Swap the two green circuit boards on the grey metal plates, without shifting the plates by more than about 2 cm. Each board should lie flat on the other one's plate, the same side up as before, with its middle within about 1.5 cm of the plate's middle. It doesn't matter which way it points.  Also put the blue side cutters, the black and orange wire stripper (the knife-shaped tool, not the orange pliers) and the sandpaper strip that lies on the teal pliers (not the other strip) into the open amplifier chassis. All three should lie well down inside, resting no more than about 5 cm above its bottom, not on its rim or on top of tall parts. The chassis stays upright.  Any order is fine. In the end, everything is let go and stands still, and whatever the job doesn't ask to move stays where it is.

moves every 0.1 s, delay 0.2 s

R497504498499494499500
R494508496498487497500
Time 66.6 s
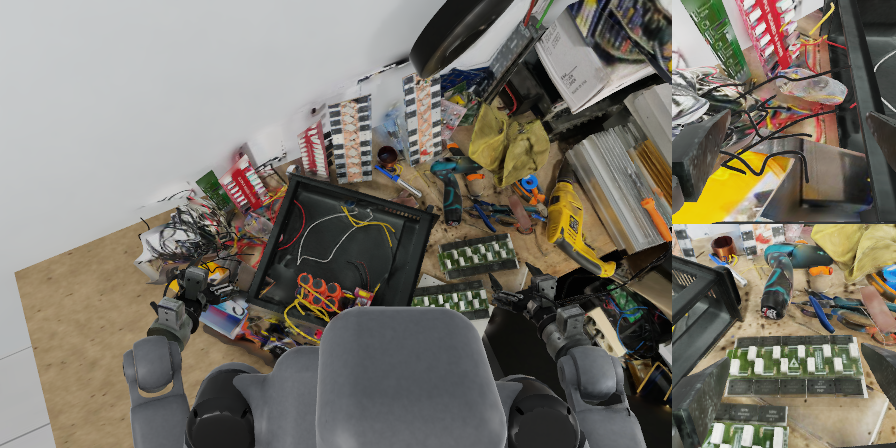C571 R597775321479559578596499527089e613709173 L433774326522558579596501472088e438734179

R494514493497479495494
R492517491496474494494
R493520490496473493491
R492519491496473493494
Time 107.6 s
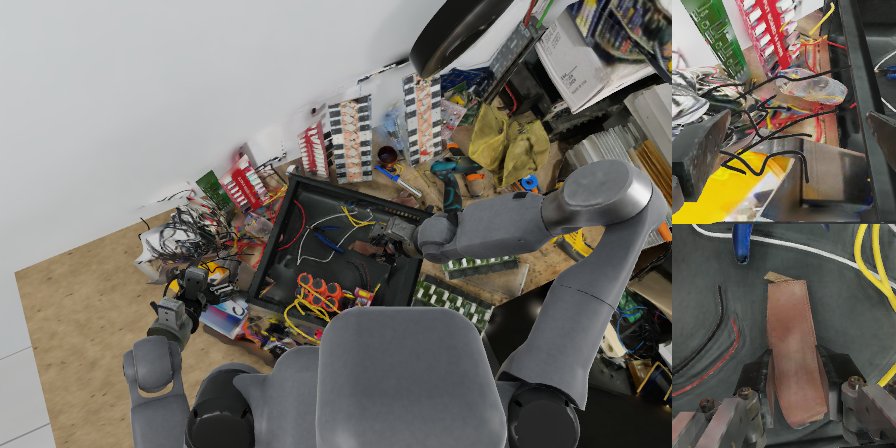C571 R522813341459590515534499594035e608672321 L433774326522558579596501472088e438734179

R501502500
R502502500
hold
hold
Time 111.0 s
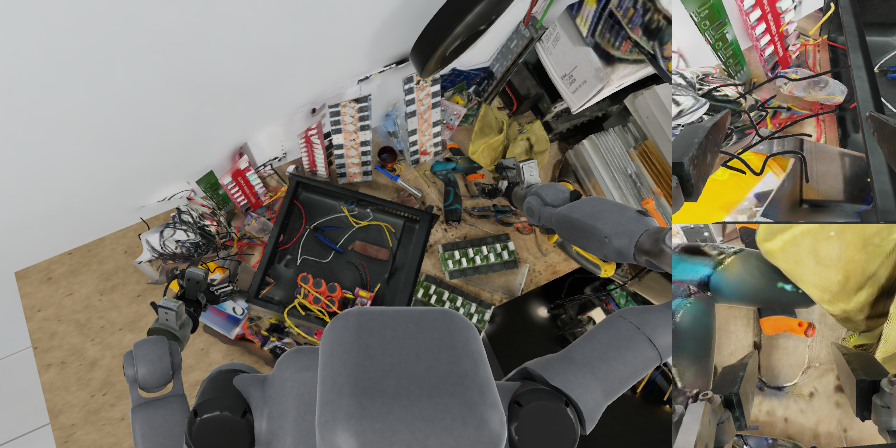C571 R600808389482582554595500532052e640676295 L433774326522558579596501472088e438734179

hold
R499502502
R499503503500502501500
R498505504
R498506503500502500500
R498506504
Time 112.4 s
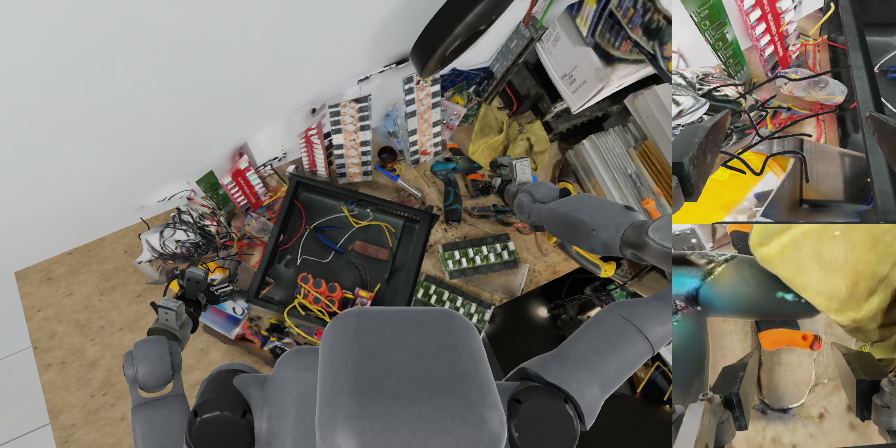C571 R598812393484582555596500527052e636679299 L433774326522558579596501472088e438734179

R499506503
R498506504
R498506504
R498506503
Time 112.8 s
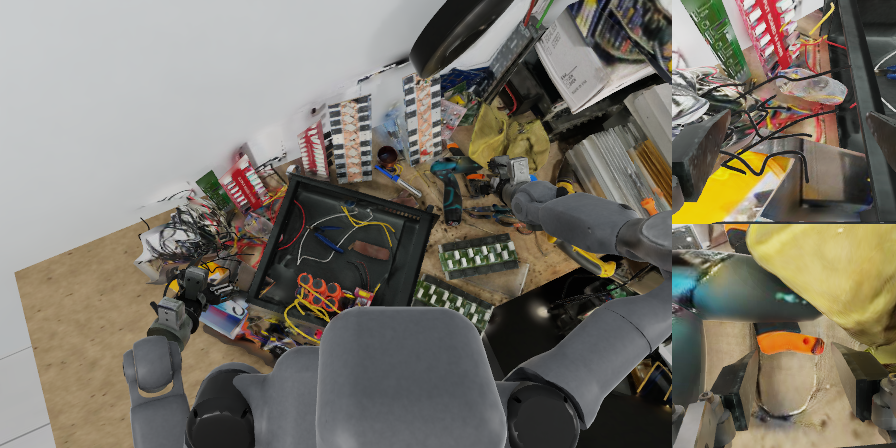C571 R598814394485582555596500527052e635680301 L433774326522558579596501472088e438734179

R498506503
R499506503
R499506504
R499504502
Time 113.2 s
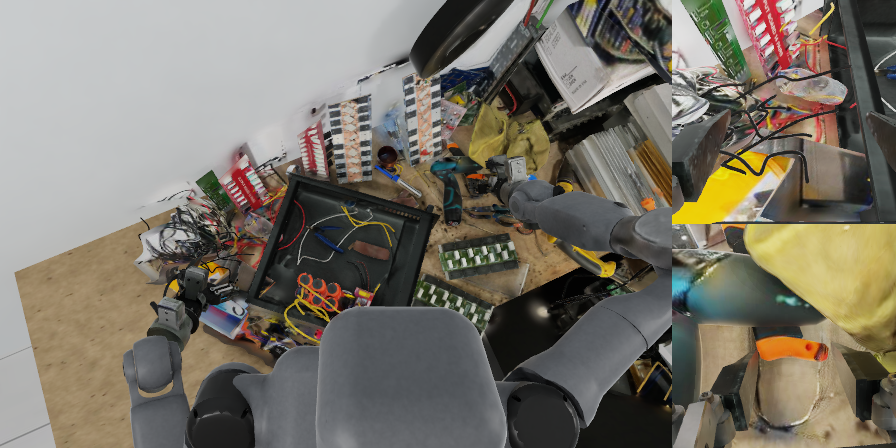C571 R597816395485582555596500527052e634682302 L433774326522558579596501472088e438734179

R499502501
hold
R499501500500500500481
R499501500500500500481
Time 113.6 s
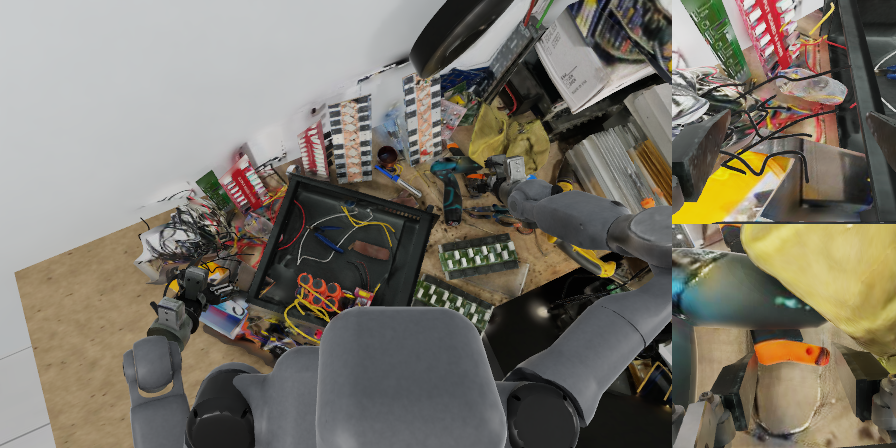C571 R597817396485582555596500527052e633683303 L433774326522558579596501472088e438734179

R500501500500500500486
R500501499500500500488
R500500497500501500488
R500500500500500500488
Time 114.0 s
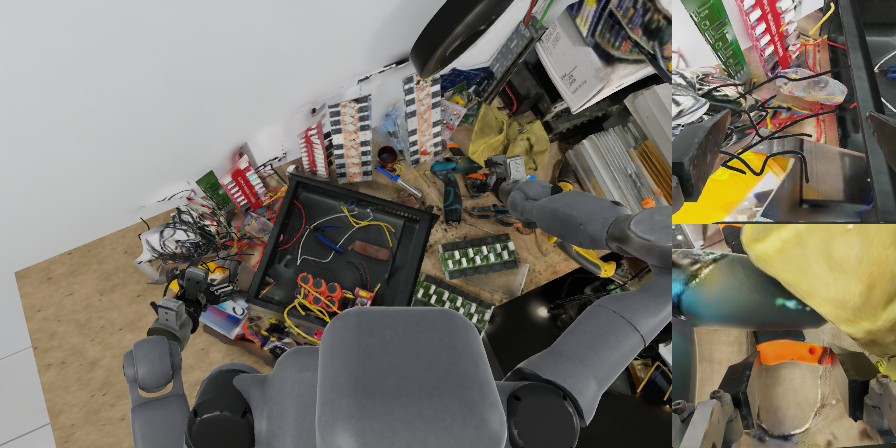C571 R597817396485582555596500527046e633683303 L433774326522558579596501472088e438734179

hold
hold
hold
hold
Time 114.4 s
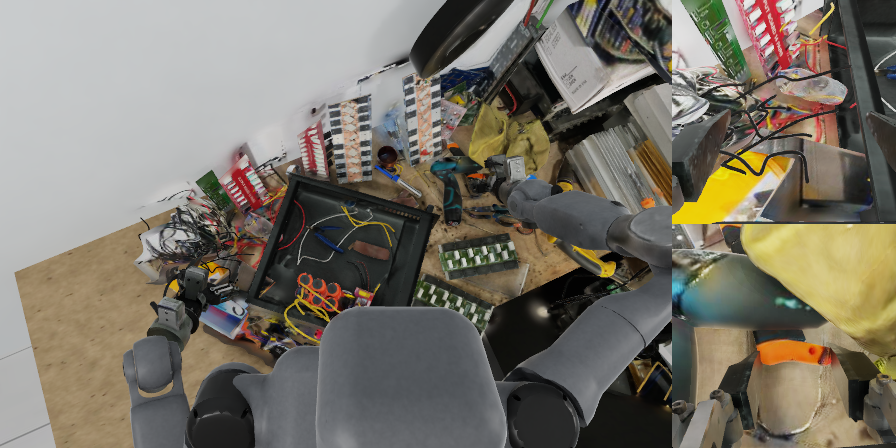C571 R597817396485582555596501526046e633683303 L433774326522558579596501472088e438734179

R501500497500501500514
R502499495500501500511
R502499493500502500509
R503499494
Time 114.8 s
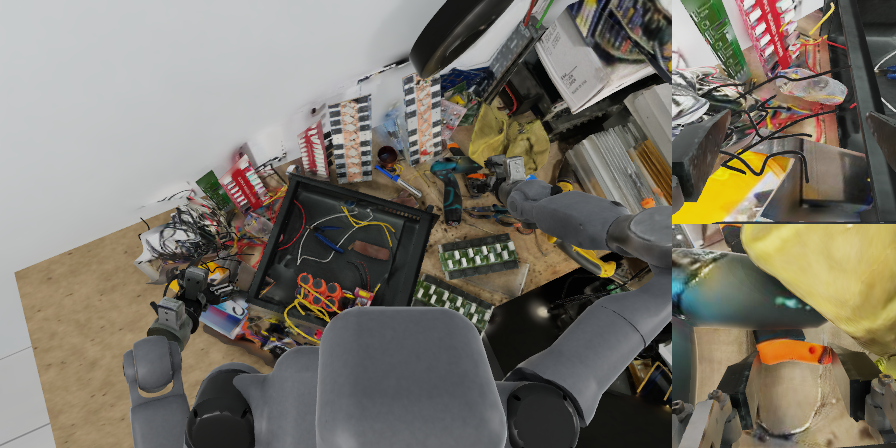C571 R597817395485582555597500526054e634683303 L433774326522558579596501472088e438734179

R502500492
R504499493500502500500
R503499496
R501500498
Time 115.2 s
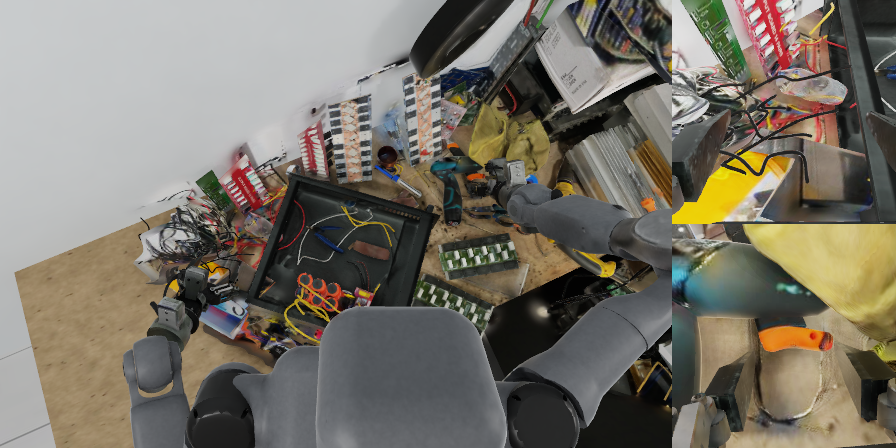C571 R598817394486582555597500524056e635682302 L433774326522558579596501472088e438734179

hold
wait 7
R500500503500499500500
R499500507500498500500
R499501509500497499500
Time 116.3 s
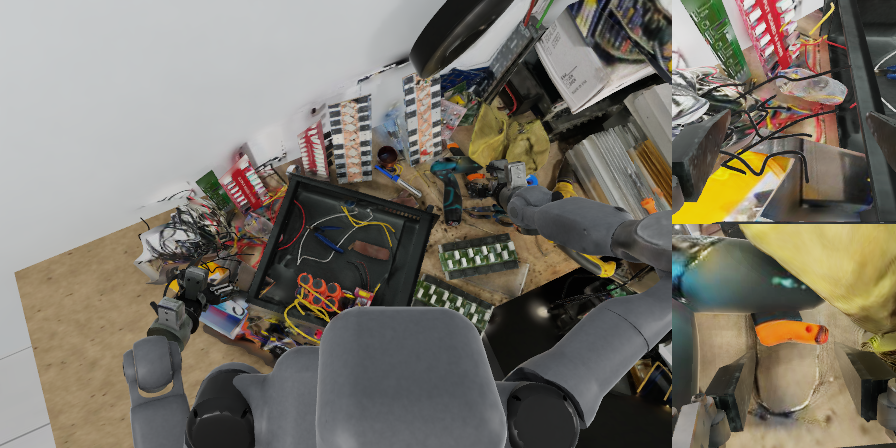C571 R598817393486582556597500523056e635682301 L433774326522558579596501472088e438734179

R498502509500497499500
R498502505499498499492
R499501502499499500492
R498500501500500500479
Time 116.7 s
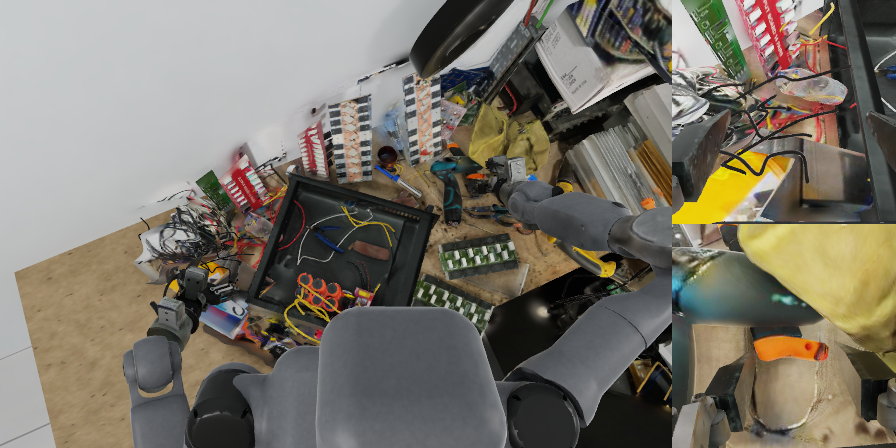C571 R598817396485582555596500526056e634682303 L433774326522558579596501472088e438734179

R499500501501500500483
R498500501500500500488
R498500501500500500489
R500499497500501500489
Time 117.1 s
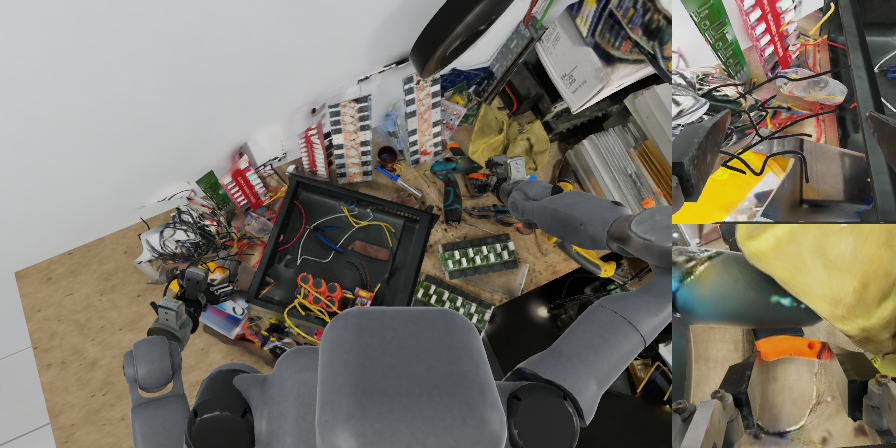C571 R598817396485582555596500526046e633682303 L433774326522558579596501472088e438734179

R501499493
R502499491500502500490
R504498491
R502498495
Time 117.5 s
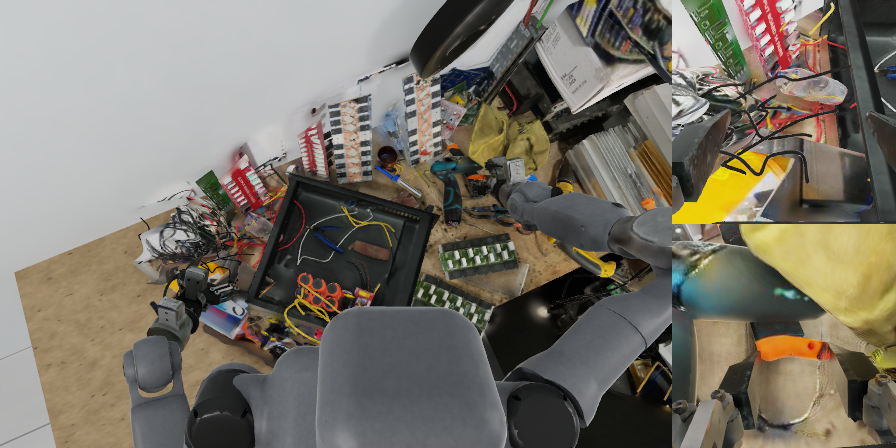C571 R598817394486582555597500525046e634682303 L433774326522558579596501472088e438734179

R502498499
R501498501
hold
hold
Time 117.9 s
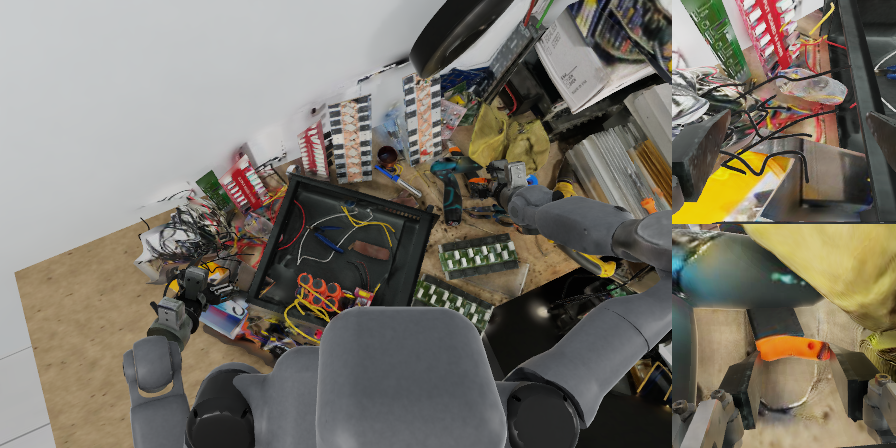C571 R599816392487582555597499524046e635682301 L433774326522558579596501472088e438734179

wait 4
R502500494500504500490
R503500487500507500490
R501501481500507501490
R501500480500507501490
R502501482500505501490
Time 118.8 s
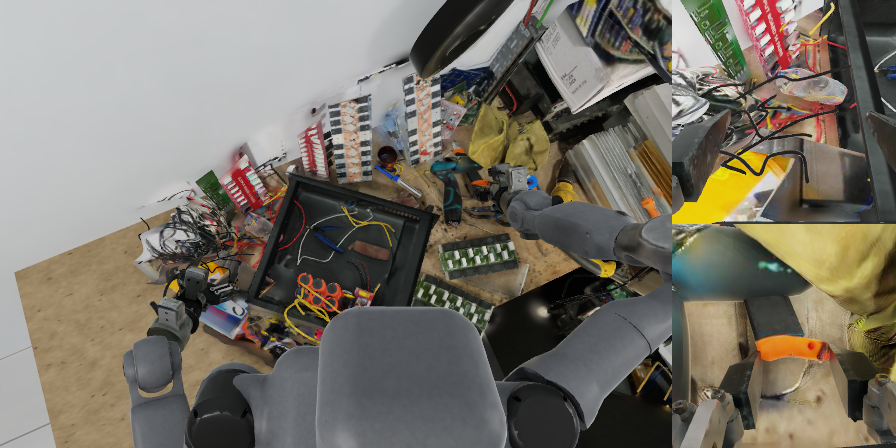C571 R600817388491582556599499517046e637681299 L433774326522558579596501472088e438734179

R501501485500503501490
R501501491499502500514
R499500497499501500511
R499500500500500500508
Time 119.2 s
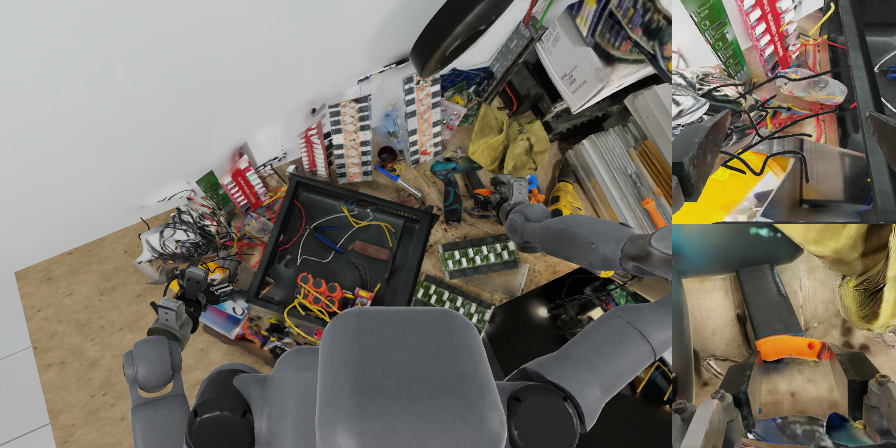C571 R601817383494582557599499511046e639681296 L433774326522558579596501472088e438734179

R498500499
R495500506497493500500
R492500513494487500500
R494497523495486498494
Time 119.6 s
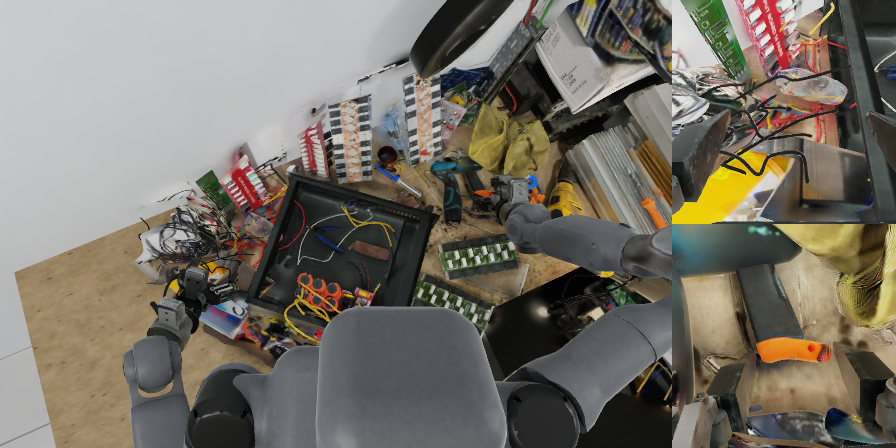C571 R600817382491584554599500515055e638681297 L433774326522558579596501472088e438734179

R493498524495487497494
R492500522496489498489
R494500521497491498492
R498501511498495498495
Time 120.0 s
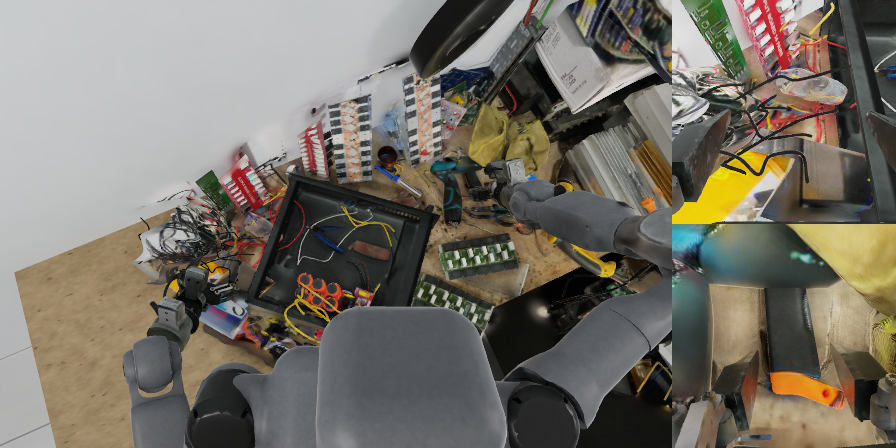C571 R596816390484587546595501532050e634679302 L433774326522558579596501472088e438734179

R500501504
R501502498
R501502499
R501502499
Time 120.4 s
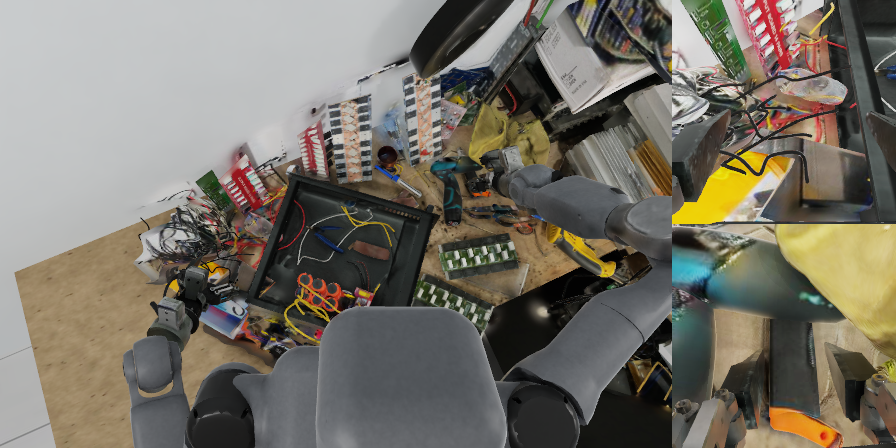C571 R595816394483588544593500537044e631679306 L433774326522558579596501472088e438734179

R500502499
R500502498
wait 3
R499500500500501500485
R499500500500502500485
R498500499500503501475
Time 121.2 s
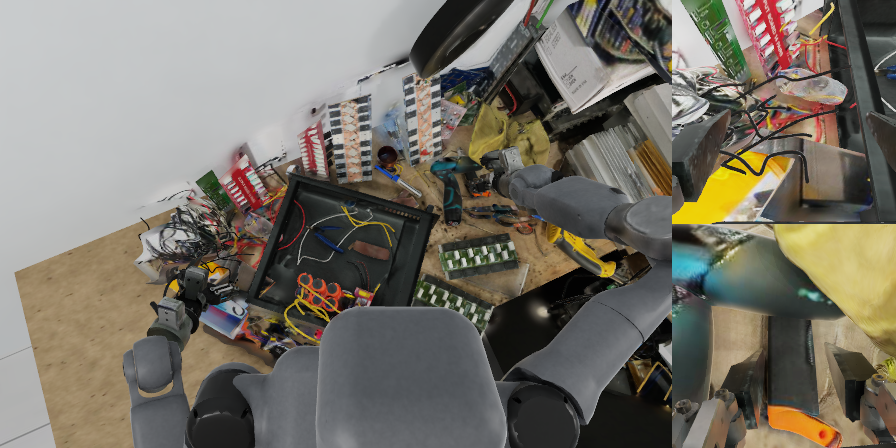C571 R596816394483588543593500537042e630679306 L433774326522558579596501472088e438734179

R498500500500503500482
R499499500500502500485
R499499500500501500485
R499499500500501501485
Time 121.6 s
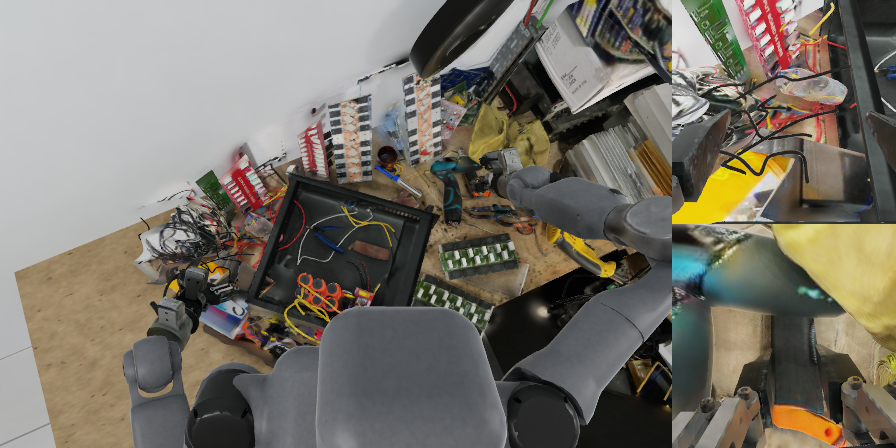C571 R595817393484589544594500534030e631679306 L433774326522558579596501472088e438734179

hold
R501495496496501499490
R503491493492501497490
R505487490490501496490
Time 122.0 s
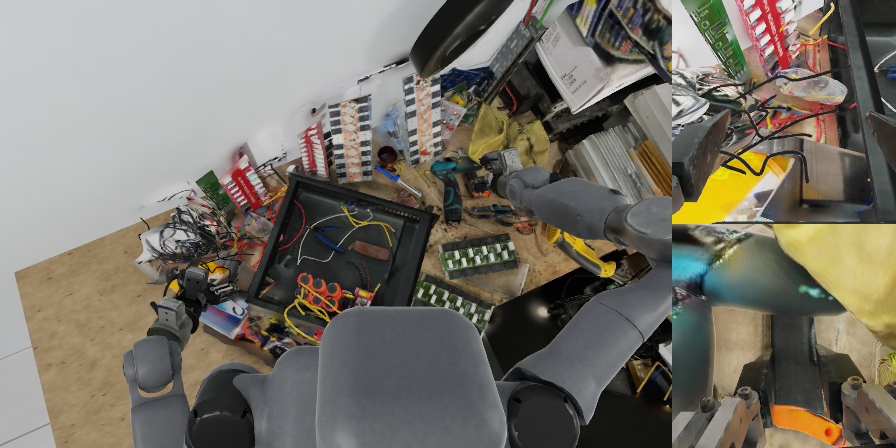C571 R595817393485589543594500534030e630679306 L433774326522558579596501472088e438734179

R507485488489502496490
R509486483491503496490
R509488481494504497490
R508491475496504498490
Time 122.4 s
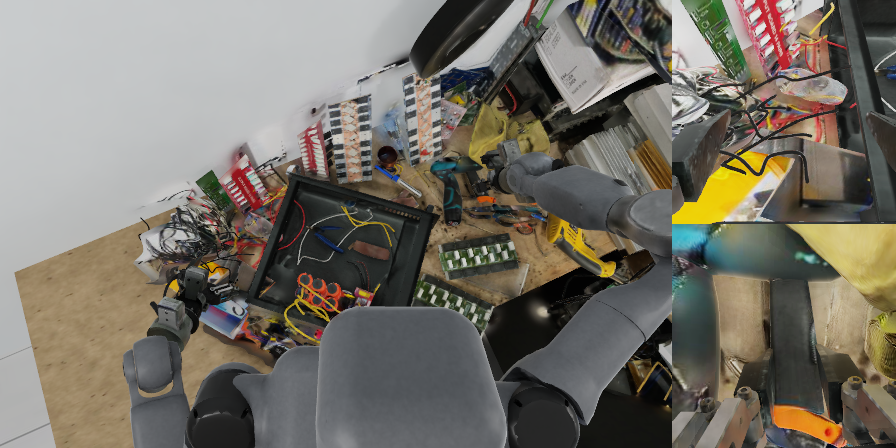C571 R597813386490595528595501531030e630674306 L433774326522558579596501472088e438734179

R509492473497504499490e505482491
R506491473499503500490e507481487
R508489476501502500490
R504481484511499503490
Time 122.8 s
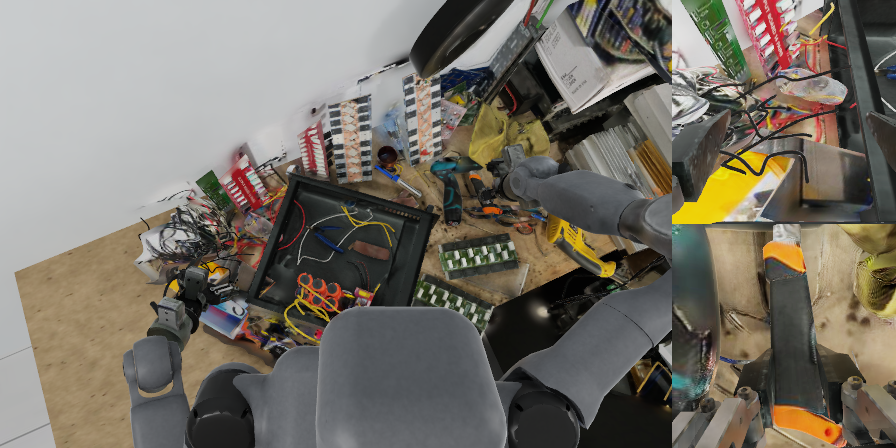C571 R600810376493597523597500526030e632669302 L433774326522558579596501472088e438734179

R503475492519496506490
R500480492515497506490
R500486494510498504490
R500491499505499502490
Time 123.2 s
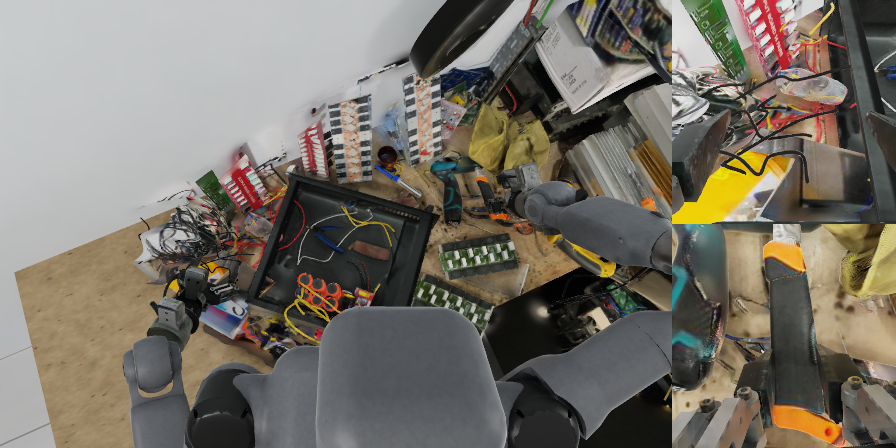C571 R602803371489592538596500529030e641666289 L433774326522558579596501472088e438734179

R501497500
R501499502
R501499502
R501498502
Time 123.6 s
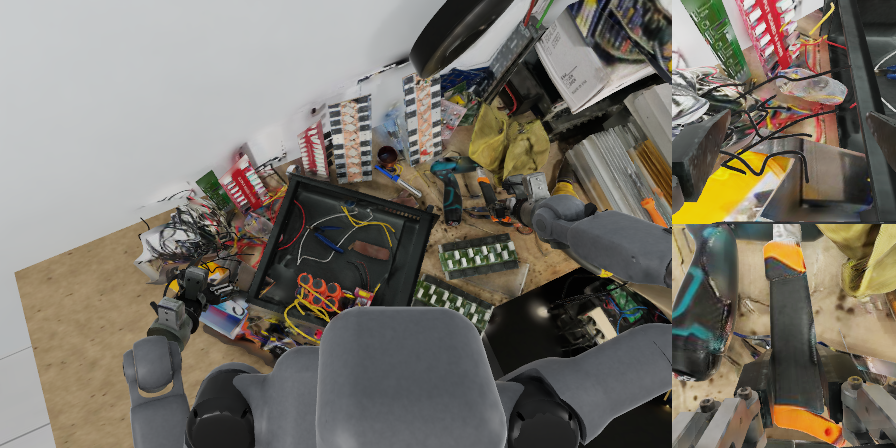C571 R601800370486589544595500531030e645666283 L433774326522558579596501472088e438734179

R501499502
R501499502
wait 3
R490492496501498500490
R481484491500496500490
R463471482500492500490
R454461477501489500490
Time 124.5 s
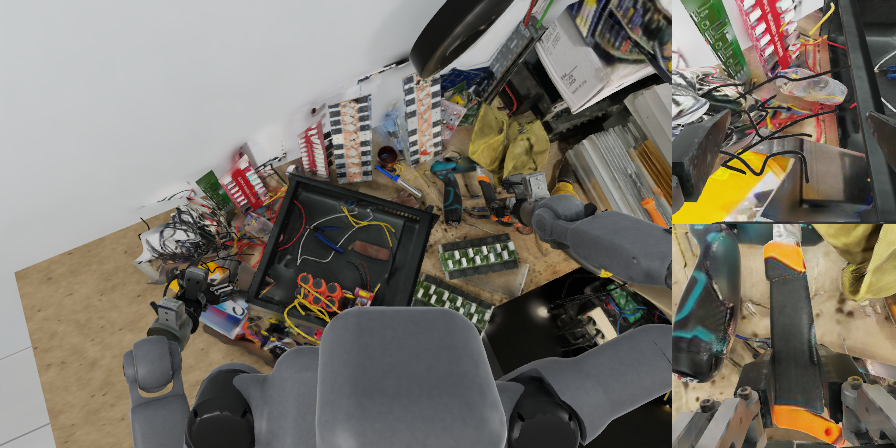C571 R600798369485589544595500532030e645665282 L433774326522558579596501472088e438734179

R445458474501488501490
R446459474500488501490
R442466472500487501490
R440470474501485501490
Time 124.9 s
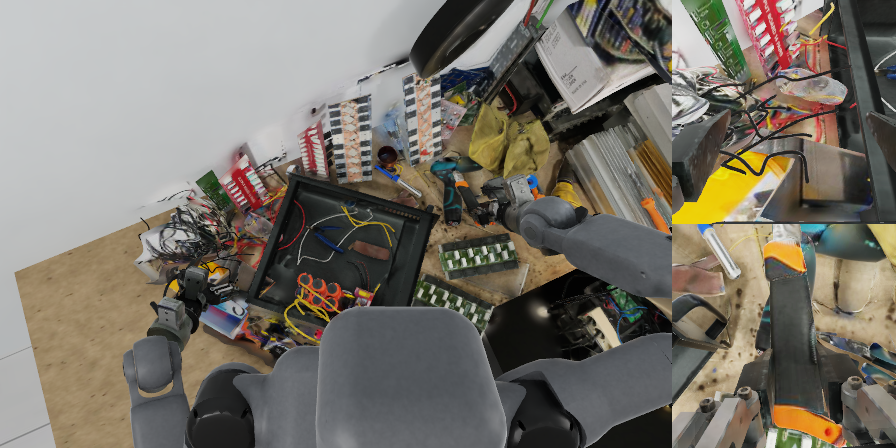C571 R582785360480589541589500545030e646660277 L433774326522558579596501472088e438734179

R437480469500482501490
R436487468501481500490
R435494467500480500490e473481534
R435499465499480500490e468484540
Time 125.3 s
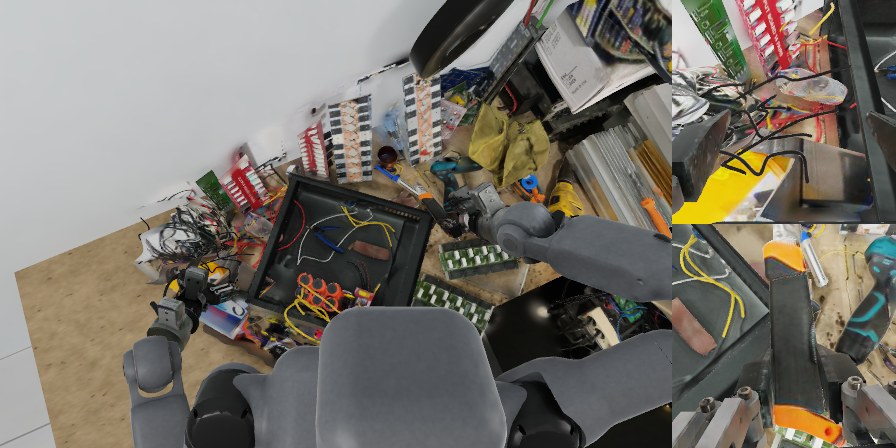C571 R559775349471588536578500562030e642654280 L433774326522558579596501472088e438734179

R438507466500479500490
R438513465500478500490
R448532468499481500490
R455547473499483500490
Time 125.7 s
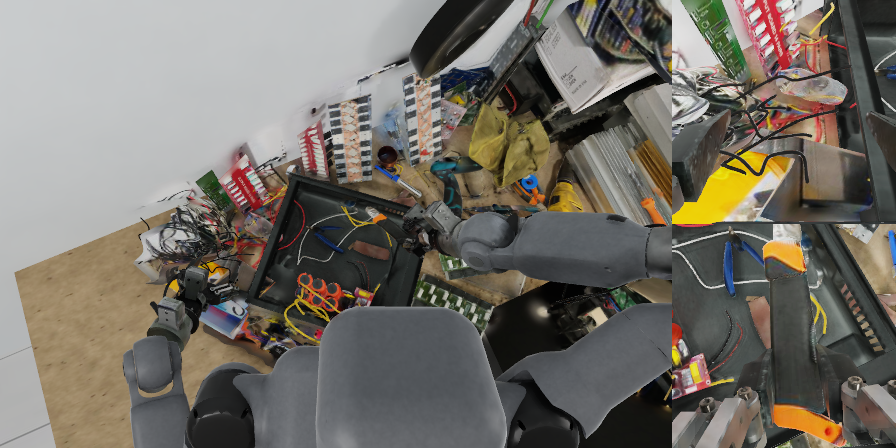C571 R534775338462588528558500581030e630651295 L433774326522558579596501472088e438734179

R470562479498487499490
R477566484498488499490
R487560488499492499490e478548528
R492551490499494499490e485544519
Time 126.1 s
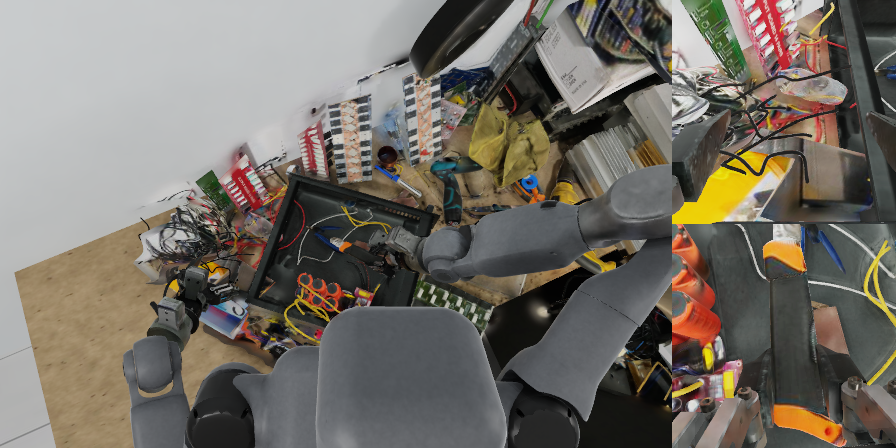C571 R518793330456588519539499592030e615660314 L433774326522558579596501472088e438734179

R495534493
R497521497
R499510499499500500517
R500505499499500500517
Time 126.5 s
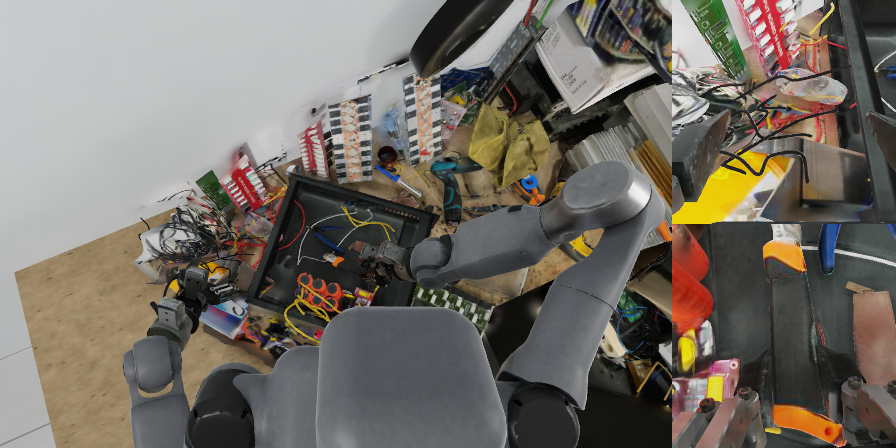C571 R515810327456589515532500595030e609674322 L433774326522558579596501472088e438734179

R500502499500500500514
R500501498500500500505
R500501497
R500501497
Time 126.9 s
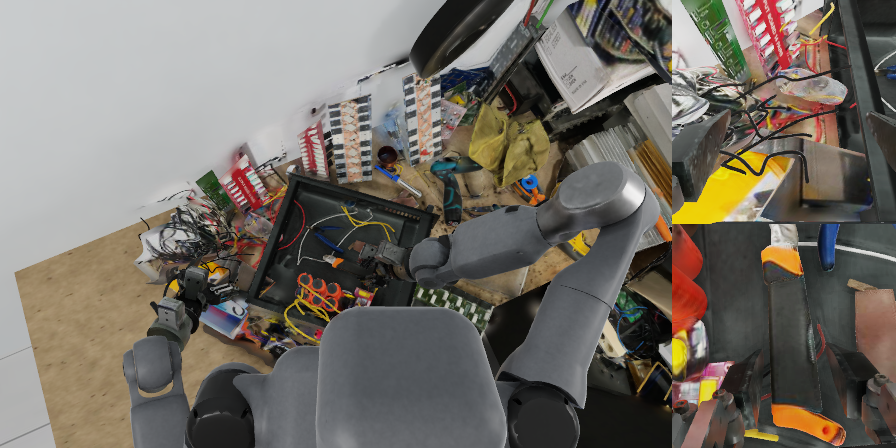C571 R515812328456589515532500595045e608675322 L433774326522558579596501472088e438734179

R500501498
hold
hold
hold
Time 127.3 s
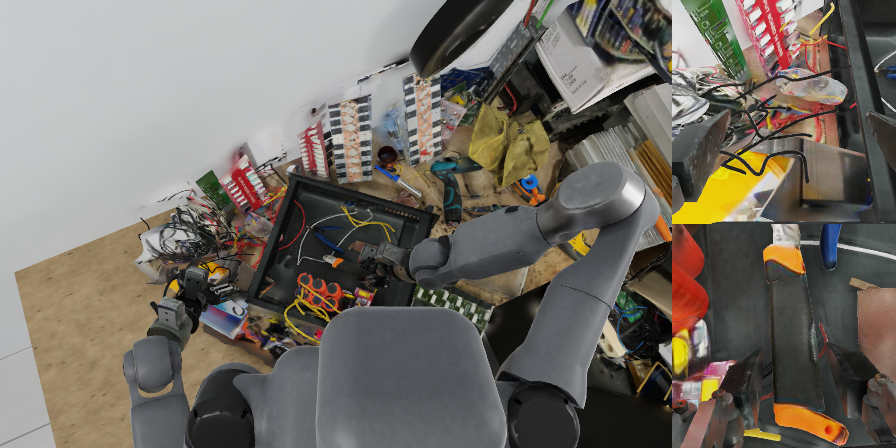C571 R515812327456589515532500595045e608675322 L433774326522558579596501472088e438734179

R502488499
R505477498
R507456500
R508441500
R506435502
R504436503e530463464
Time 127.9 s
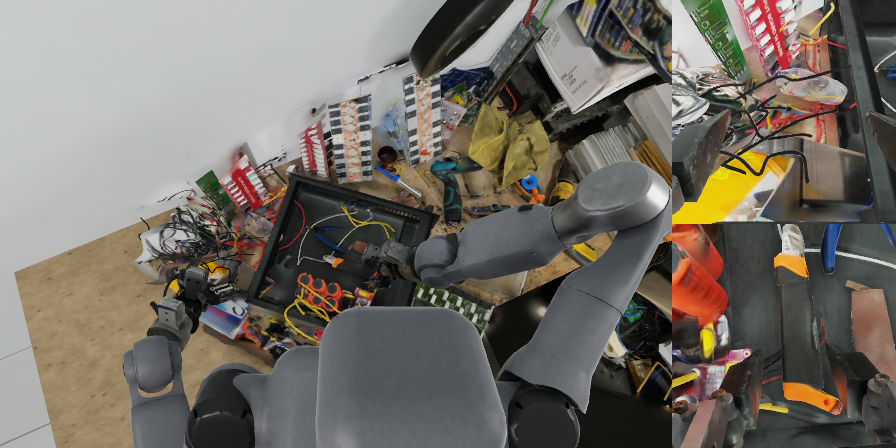C571 R518801325457589513532501595045e613667318 L433774326522558579596501472088e438734179

R503452503e523475471
R500467504
R501484502
R500493503
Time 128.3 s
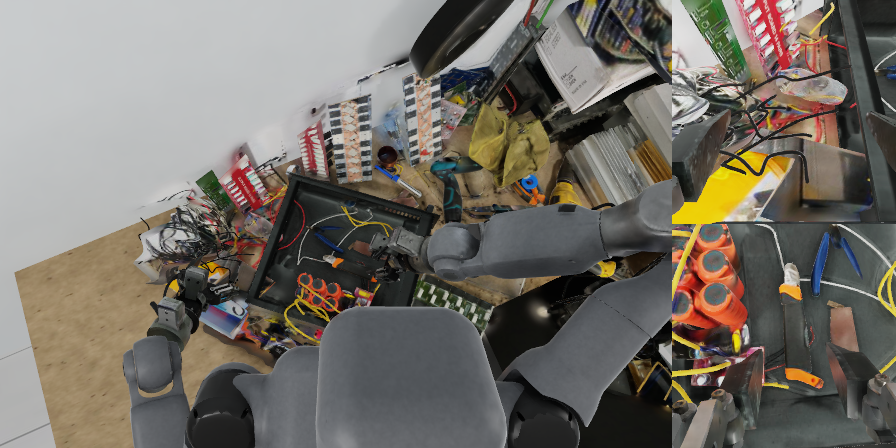C571 R520781324456589514532501595045e622654307 L433774326522558579596501472088e438734179

R499498502
R499499502
R500499502
hold
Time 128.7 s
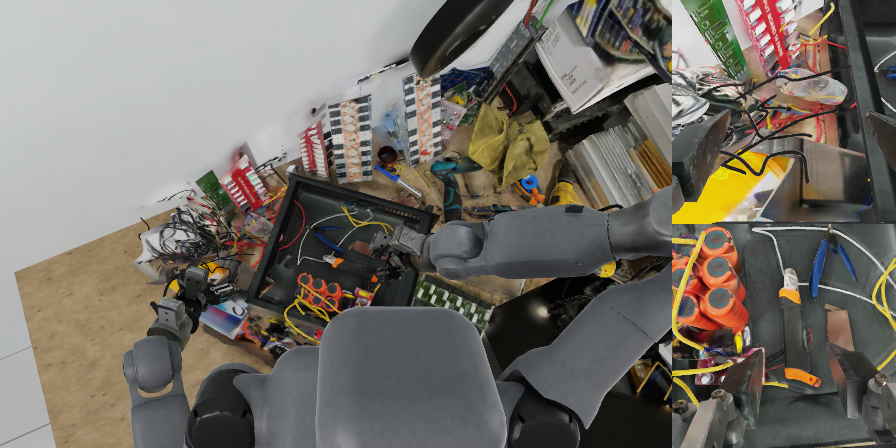C571 R520778325456589514532500595045e623652305 L433774326522558579596501472088e438734179

hold
hold
hold
hold
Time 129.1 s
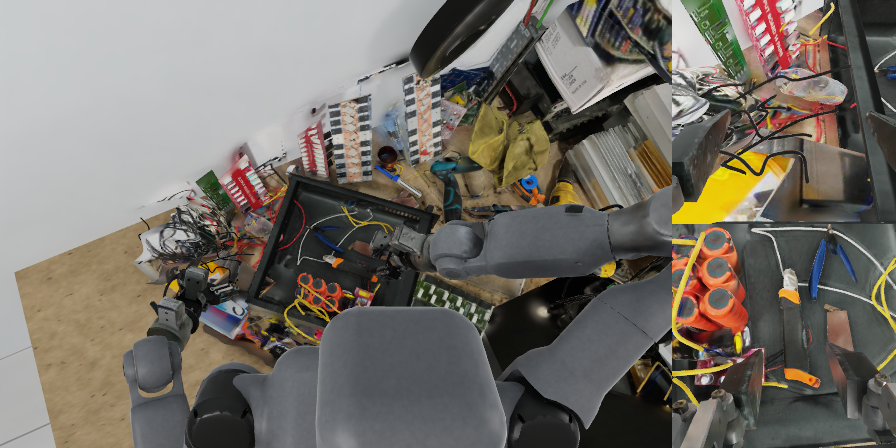C571 R520778325456589515532500595045e623652305 L433774326522558579596501472088e438734179

hold
hold
hold
hold
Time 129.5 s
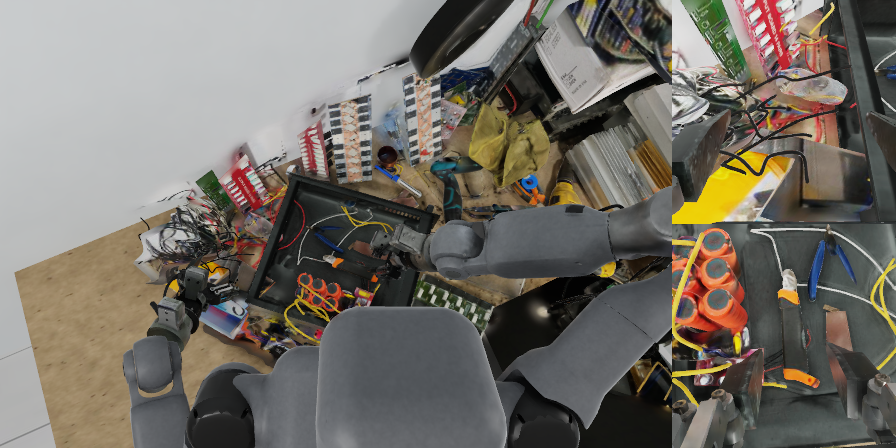C571 R520778325456589515532500595045e623652305 L433774326522558579596501472088e438734179

hold
hold
hold
hold
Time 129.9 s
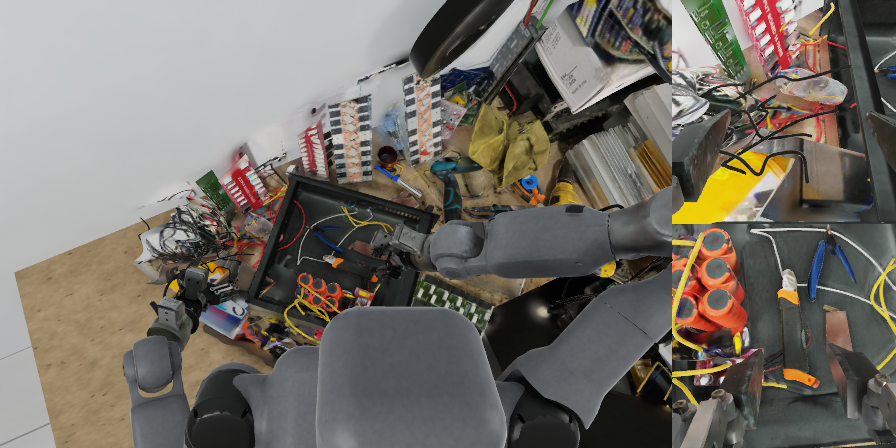C571 R520778325456589515532500595045e623652305 L433774326522558579596501472088e438734179

done
